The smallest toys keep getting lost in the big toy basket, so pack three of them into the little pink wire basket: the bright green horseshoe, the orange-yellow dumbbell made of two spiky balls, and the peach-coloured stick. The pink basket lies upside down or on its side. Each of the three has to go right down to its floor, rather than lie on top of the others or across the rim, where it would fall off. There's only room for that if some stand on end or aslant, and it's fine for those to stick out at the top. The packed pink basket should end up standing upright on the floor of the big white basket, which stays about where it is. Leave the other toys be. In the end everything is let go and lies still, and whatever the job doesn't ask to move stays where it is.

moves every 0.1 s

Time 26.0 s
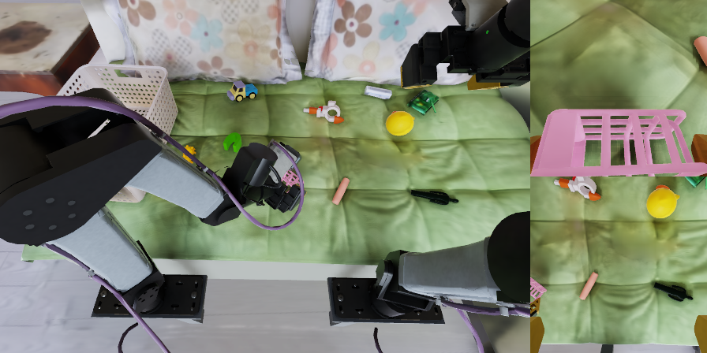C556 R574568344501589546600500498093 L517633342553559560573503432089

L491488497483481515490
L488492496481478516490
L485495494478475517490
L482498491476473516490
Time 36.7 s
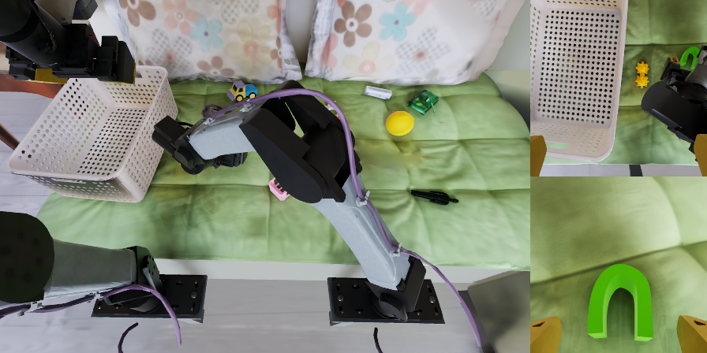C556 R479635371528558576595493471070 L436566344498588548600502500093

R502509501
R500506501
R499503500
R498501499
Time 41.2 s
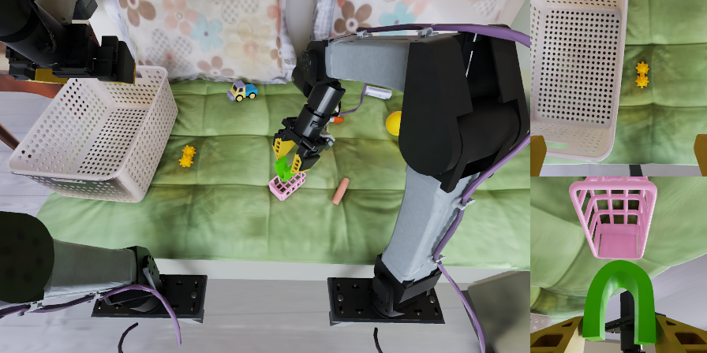C556 R515620340463587469562499422039 L436566344498588548600502500093

R501501499
hold
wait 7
R496505501501500498490
R492508501502500496490
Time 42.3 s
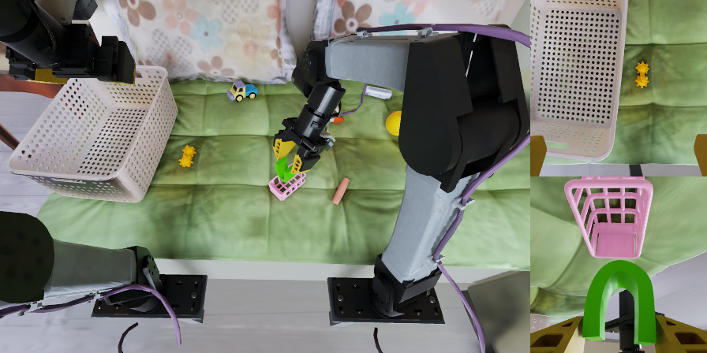C556 R515620339463587468563498422039 L436566344498588548600502500093

R490511501502500495490
R490513503503500494490
R493512506503502495490
R498513508503503496490
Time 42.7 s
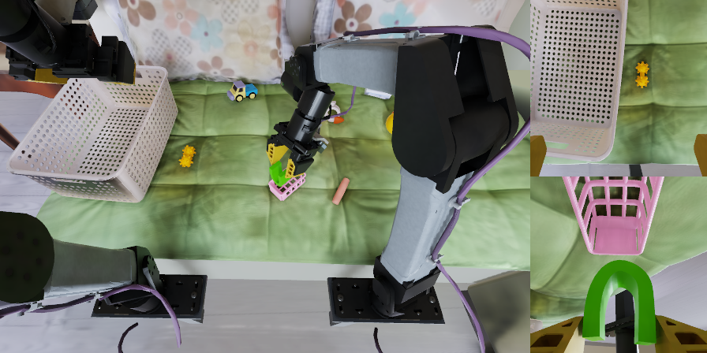C556 R512621338466588467565496424039 L436566344498588548600502500093

R501514508503503496490
R502515506502502497490
R503515505501502497490
R502513505501502497490
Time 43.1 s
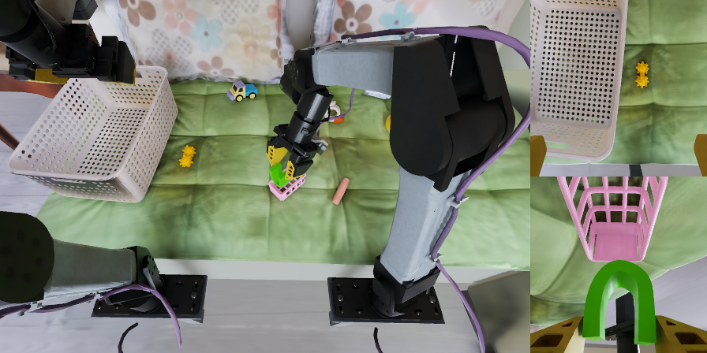C556 R512623338467588467565496424039 L436566344498588548600502500093

R502510506502502497490
R501509506503502498490
R502508506503502498490
R502508506502502498490
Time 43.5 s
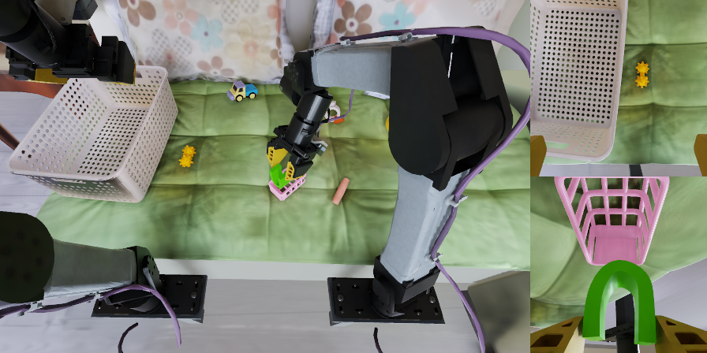C556 R512624338467589467565495424039 L436566344498588548600502500093

R501506506502502498490
R501505505502502498490
R501504503
R501503502
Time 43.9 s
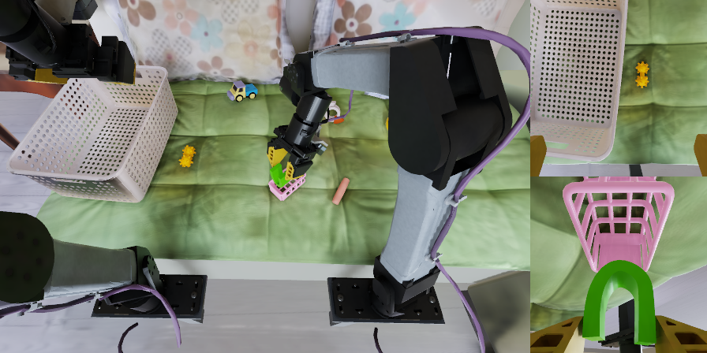C556 R512625339468590469563496423039 L436566344498588548600502500093

hold
hold
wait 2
R500505500
R500510501501500501490
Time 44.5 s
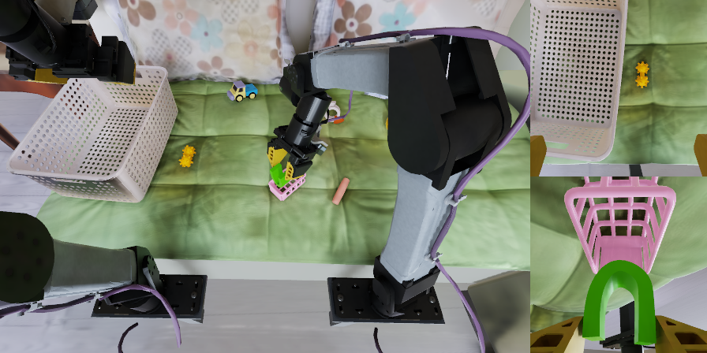C556 R512626340468590470563496422039 L436566344498588548600502500093

R501513501
R501514502
R501513504
R501512504
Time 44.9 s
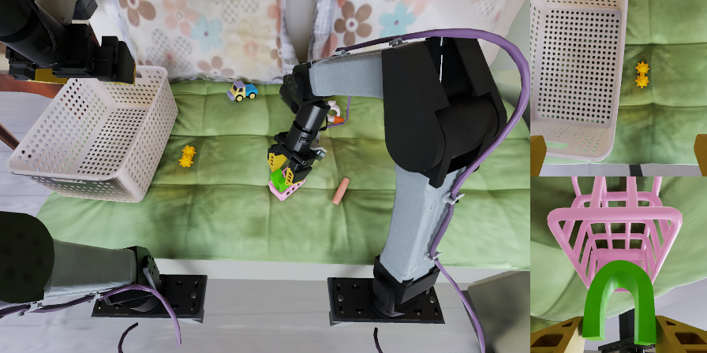C556 R512631339469590469563495422039 L436566344498588548600502500093

R501508504
R500507503
R499507502
R499506501
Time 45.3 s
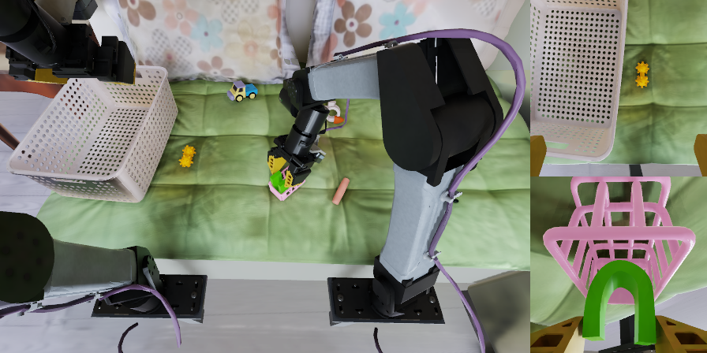C556 R512633339468590470563496422039 L436566344498588548600502500093

R499507499
R498506498500499500490
R498505497
R499503499
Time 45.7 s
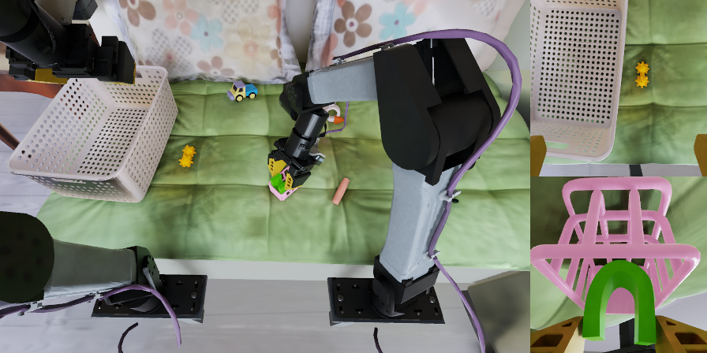C556 R513635339468590470563496422039 L436566344498588548600502500093

hold
hold
hold
R499500499500500500519 L495500498500498500500
R499500499499500500519 L490500497500496500500
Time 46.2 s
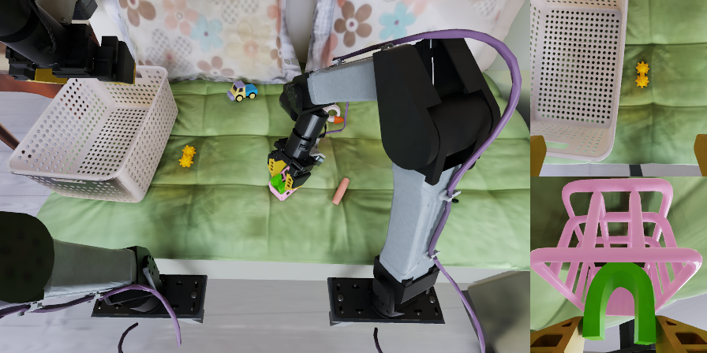C556 R513635339468590470563496422048 L435566344498588548600502501093

R501493499500501500518 L477500493500490500500
R503486499501501500500 L466500489500485500500
R506474505506502500500 L462500487500483500500
R509463510510503499500 L464500487500484500500
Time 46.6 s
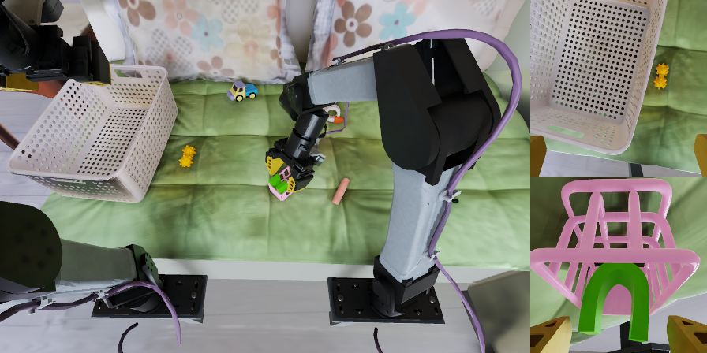C556 R513634339468590471562497422057 L424566341490588547599502516093

R490454519522496492500 L474501490500488500500
R470451527532489485500 L482501493500492499500
R444458532542481480500 L491501496500496499500
R430467531547478479500 L496501498
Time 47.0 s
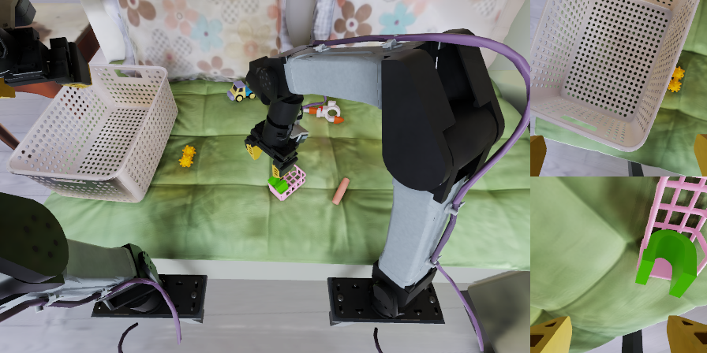C556 R500624344483598495575509435057 L418566339486588546597502526093

R427477534552479482500
R425485542556480485500
R423489545558480491500
R417484546560478496500
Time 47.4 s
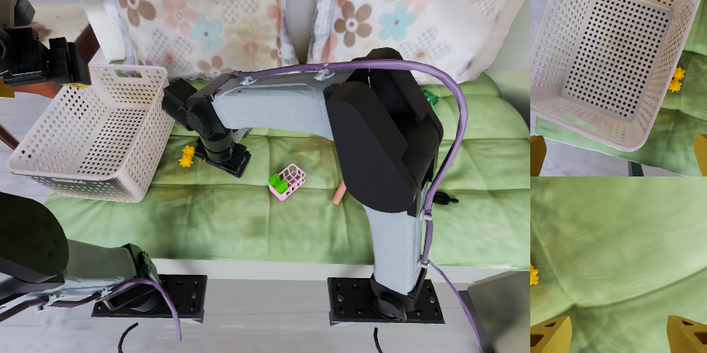C556 R476625346494593537592520466057 L418566339486588546597502526093

R422483542558476498500
R430487535554475497500
R451498527543479495500
R464503523534483494500
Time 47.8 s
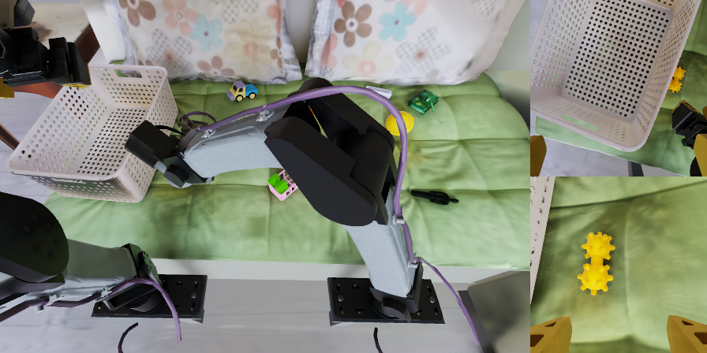C556 R457630350483571568598521502057 L418566339486588546597502526093

R477501521524489496500
R484499518517493497500
R490492515512497499500
R493488513510499501500
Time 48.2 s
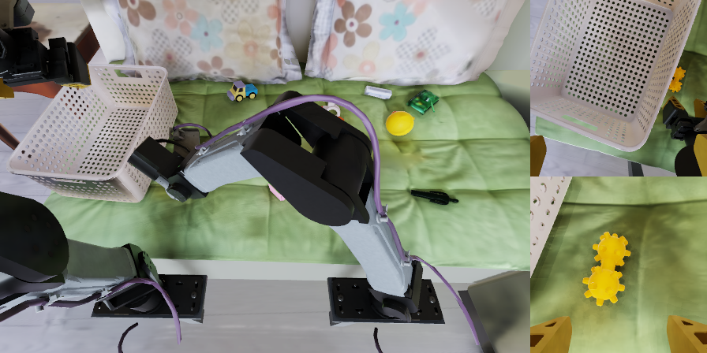C556 R454635353481565574598515513057 L418566339486588546597502526093

R495486511508500502500
R495487510507500502500
R496488509506500502500
R497489509506500502500
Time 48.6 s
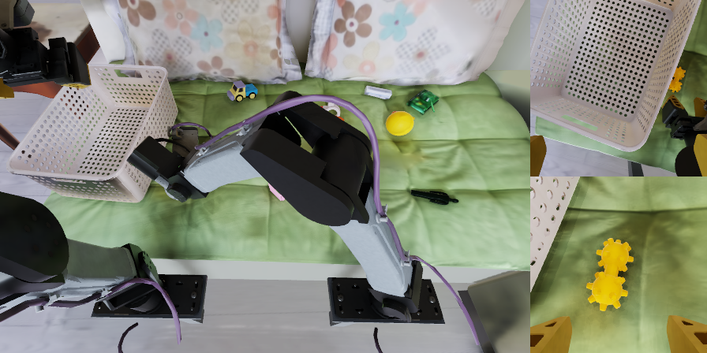C556 R453634354480563575598515514057 L418566339486588546597502526093

R497490508505500502500
R498492505504500501500
R498495503
R499497501
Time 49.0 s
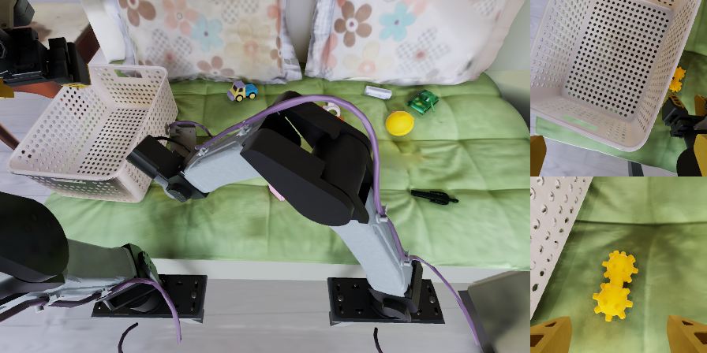C556 R452632355479559578598515515057 L418566339486588546597502526093

hold
hold
hold
R496497502494498500500
R492495505488497500500
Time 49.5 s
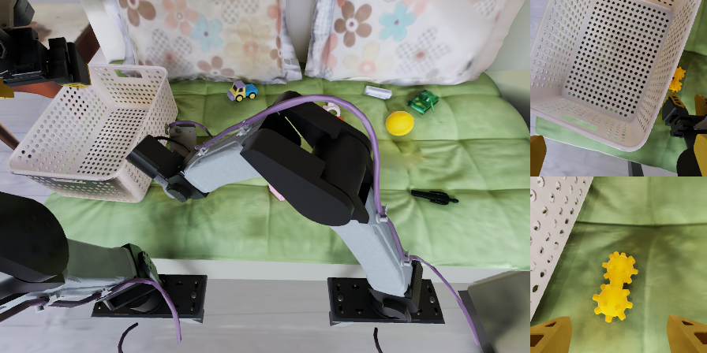C556 R452631355479560578598514515057 L418566339486588546597502526093

R489503509489497500500
R490513511491497500500
R495528507492498498500
R497528501492497497500
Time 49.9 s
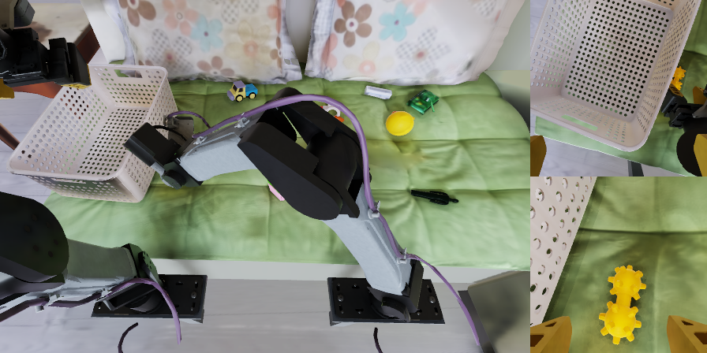C556 R450633359480563575598515514057 L418566339486588545597502526093

R494520501494497499500
R492510503496497501500
R492508505496498502500
R492509505496498502500
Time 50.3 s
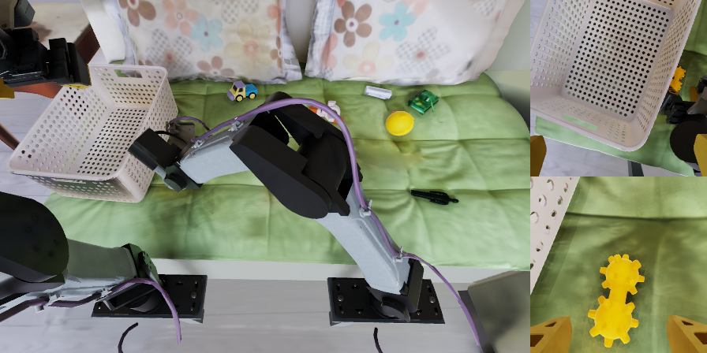C556 R450638360481565574598513514057 L418566339486588545597502526093

R492509505497498502500
R491508505497498502500
R490507505497497503500
R490505505497498503500
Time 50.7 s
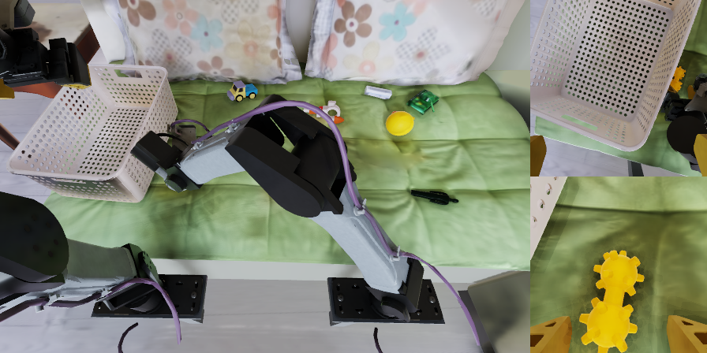C556 R450641361482566573598512514057 L418566339486588545597502526093

R491502504498498504500
R490500503498498504500
R491499502498498504500
R491500502497498503500
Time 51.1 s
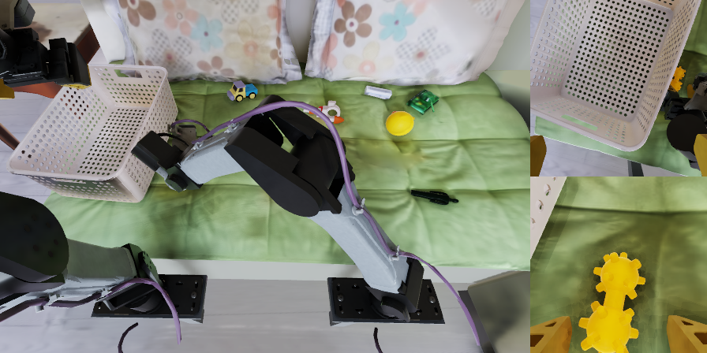C556 R450641361481566573598513514057 L418566339486588545597502526093

R492500502497498503500
R493500501498498502500
R497502500
R499502499
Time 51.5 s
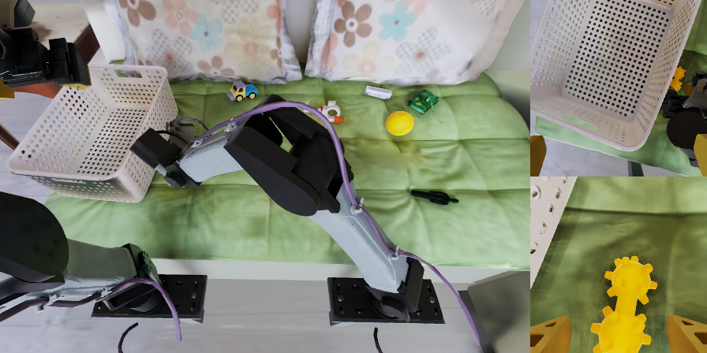C556 R448641362479566572598515515057 L418566339486588545597502526093

hold
hold
hold
hold
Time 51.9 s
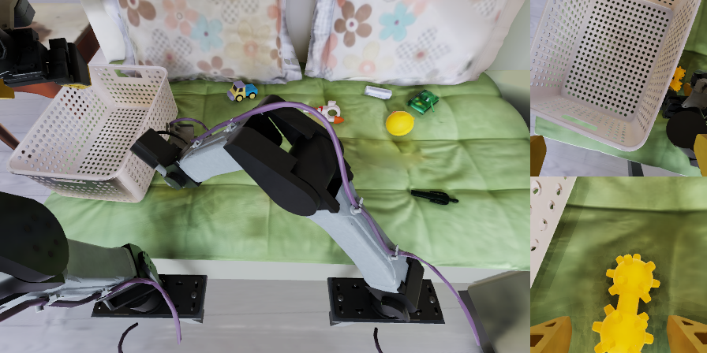C556 R448641361478567571598515516057 L418566339486588545597502526093

R501500500500500500460
R501500500500500500460
R501500500500500500461
R501500500500500500463
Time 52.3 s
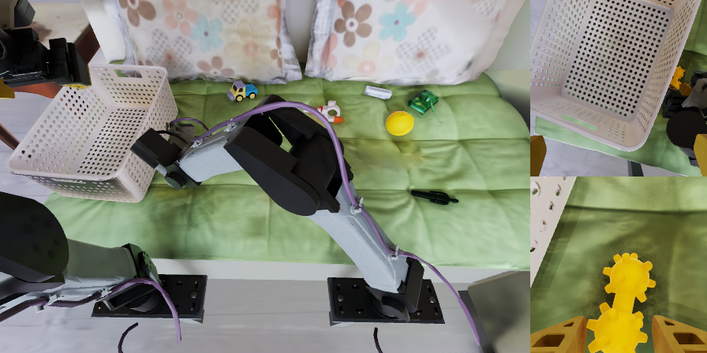C556 R448641362478567571598515515037 L418566339486588545597502526093

R500500500500500500463
R500500500500500500463
R509500495496500495490
R517499489493500491490
R539487480484505488490
R559474471475509486490
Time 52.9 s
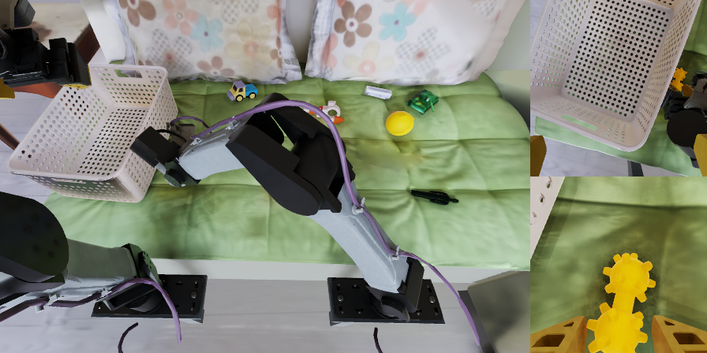C556 R452641360483572567599510514037 L418566339486588545597502526093

R577457464463518491490
R583441462457527499490
R582438462454533507490
R580443458451535511490
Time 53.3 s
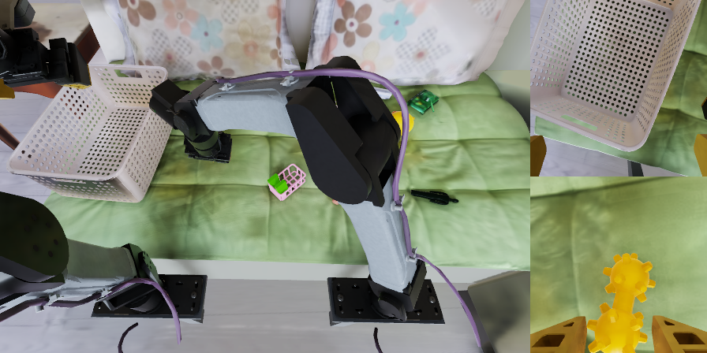C556 R473626356494592539598512487037 L418566339486588545597502526093

R579457454448534514490
R576467450445533517490
R571475453448531521490
R567478455451529524490
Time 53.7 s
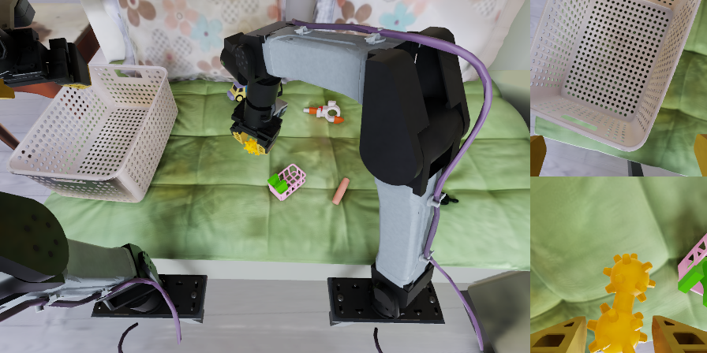C556 R498617352483598499584514448037 L418566339486588545597502526093

R557490458458523523490
R546498463465519522490
R526503467476510516490
R511502470484504511490
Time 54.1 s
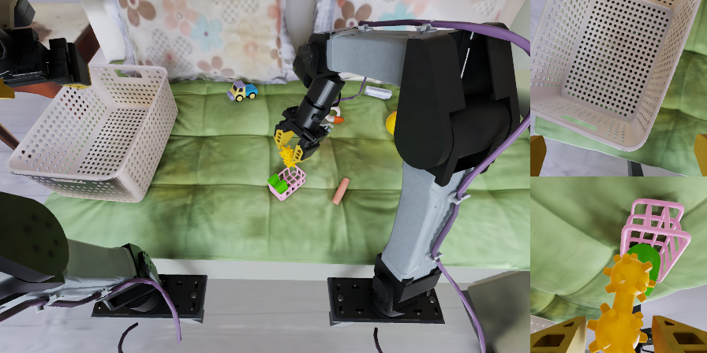C556 R516620348463590478567509426037 L418566339486588545597502526093

R499495474490500507490
R496493478493499505490
R496491481494499504490
R497492481495499503490
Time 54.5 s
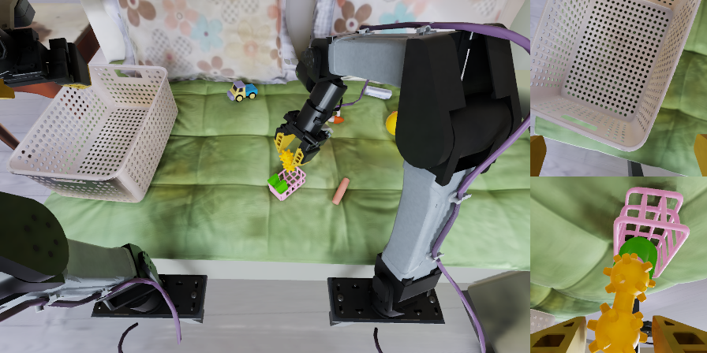C556 R516621347460588475567509427037 L418566339486588545597502526093

R498492482495500502490
R498492482495500502490
R499491485496500502490
R499491488496500501490
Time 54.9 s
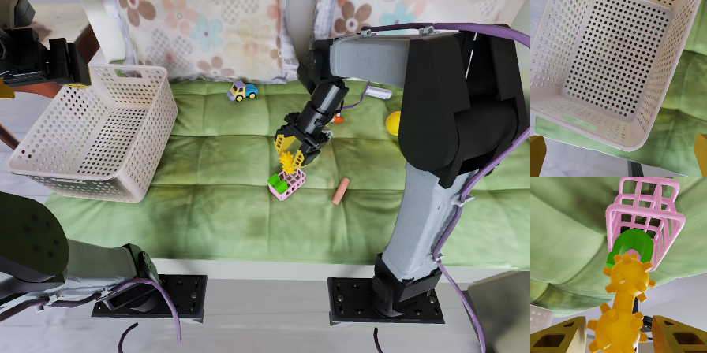C556 R515620344459587473567509426037 L418566339486588545597502526093

R500494491497500500490
R500499494
R500500497
hold
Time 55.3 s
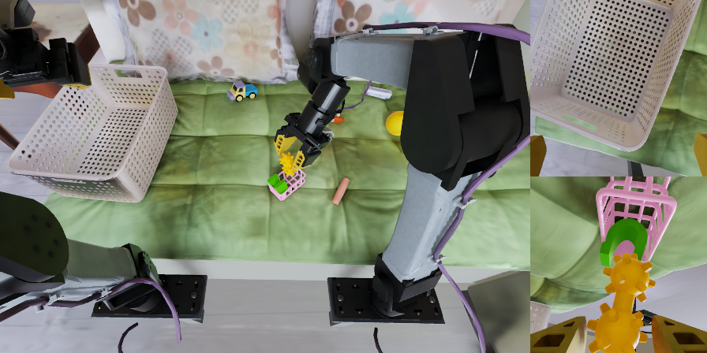C556 R515619342459586471567508426037 L418566339486588545597502526093

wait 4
R500502502
R499504503
R499505503
R499507503
R499507504
R499507504
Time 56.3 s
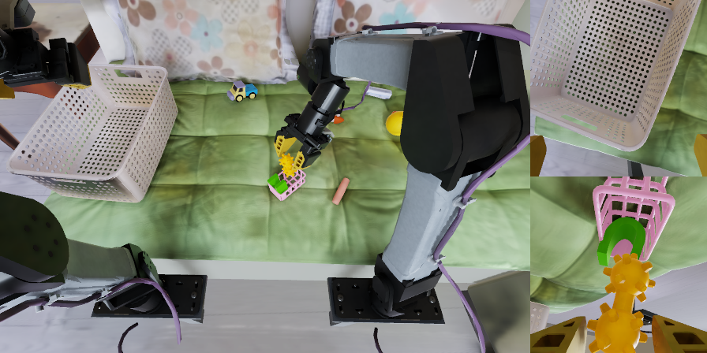C556 R515619342459586471567507426037 L418566339486588545597502526093

R499506504
R499506504
R499506504
R499506505
R499506505
R499505504
R499505503
R500505502
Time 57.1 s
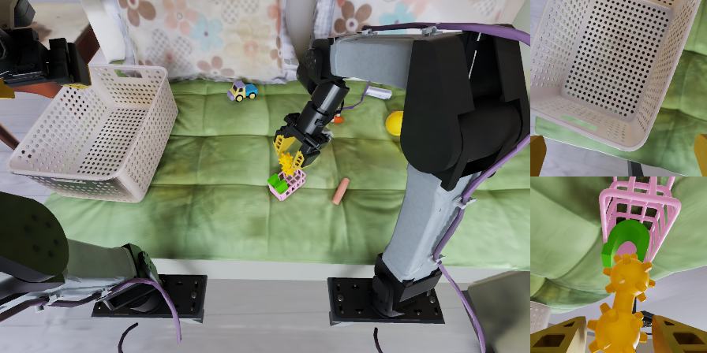C556 R515619343458586472567509427037 L418566339486588545597502526093

R500505501
R500504500
hold
hold
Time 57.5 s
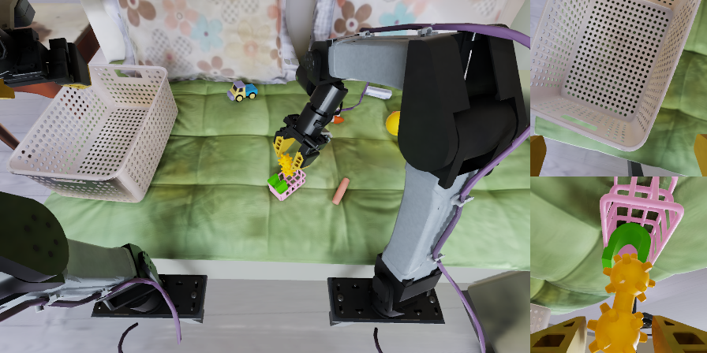C556 R515620343459586471567508426037 L418566339486588545597502526093

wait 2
R501504501
R502509503
R502512503
R503514503
R503513504
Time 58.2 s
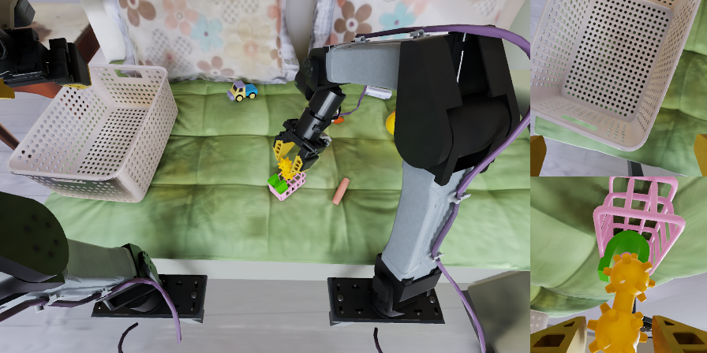C556 R515624343459586470567506426037 L418566339486588545597502526093

R503512504
R503512505
R503512504
R504512505
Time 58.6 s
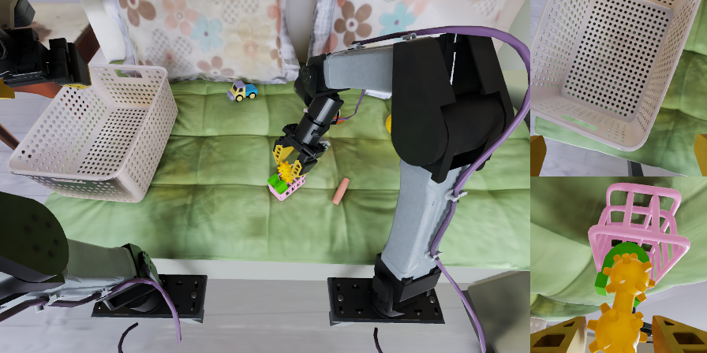C556 R515628343459586470567506426037 L418566339486588545597502526093

R504512505
R504509504
R502507504
R499505504
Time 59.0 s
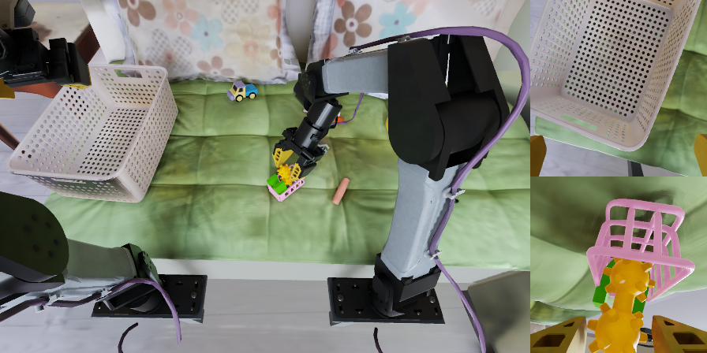C556 R515630343459586470567506426037 L418566339486588545597502526093

R499504504
R498505502
R497505500
R498504500
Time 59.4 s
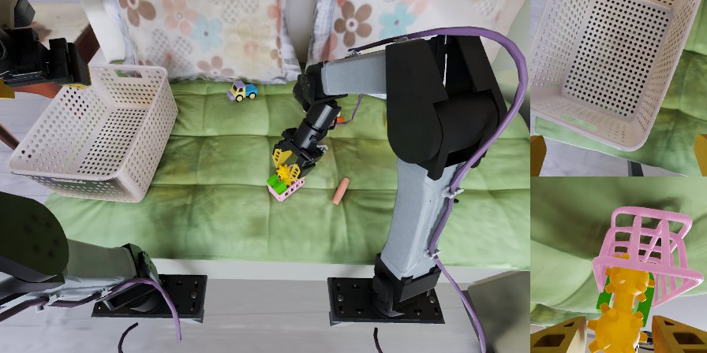C556 R514632343459586471567507426037 L418566339486588545597502526093

R498502500
hold
hold
hold
R500501501500500500518
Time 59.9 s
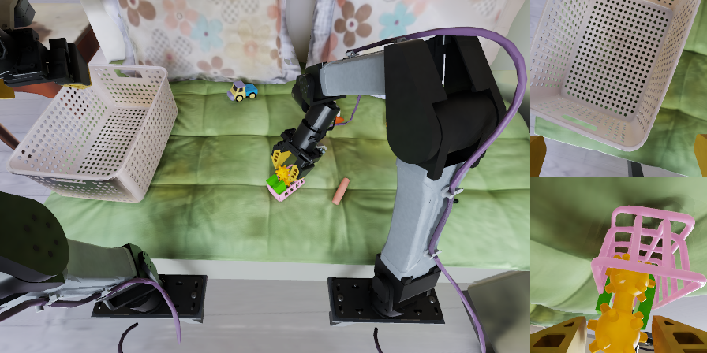C556 R514632343459586471567507426037 L418566339486588545597502526093

R500501501500500500518
R500501501500500500517
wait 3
R503492500
R505486499501502500500
R511475500503503499500
R516464500505503497500
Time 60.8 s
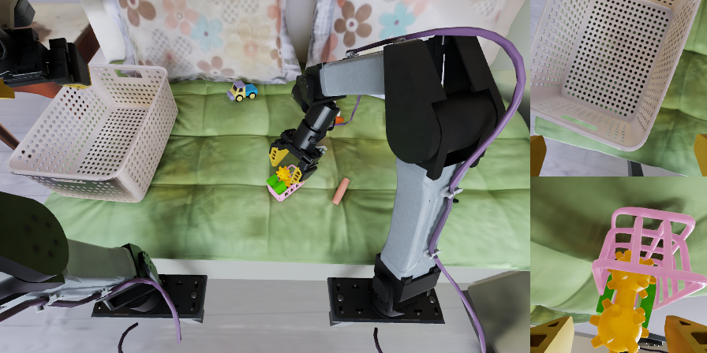C556 R514631343459586471567507426054 L418566339486588545597502526093

R528453501516500488500
R538446503527497478500
R546456499537495468500
R553471492542494461500
